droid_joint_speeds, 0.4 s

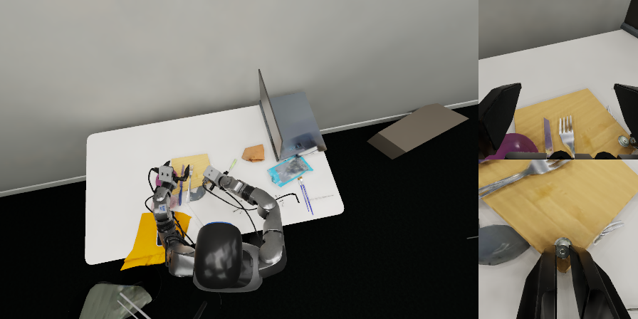R joints -75 -13 70 33 62 30 4, 334 94 40, 34 60 -72, 87 -49 0, 11. L joints -26 31 24 -25 -18 64 -22, 362 215 167, 92 -23 -32, -23 -97 3, 82. Camera 67 -46 1056, 33 1 -94, -1 -100 -1

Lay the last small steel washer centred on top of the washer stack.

[0.00, 0.10, 0.02, 0.20, -0.05, -0.08, 0.07, 0.92, 0.00, 0.00, 0.00, 0.00, 0.00, 0.00, 0.00, 0.00]
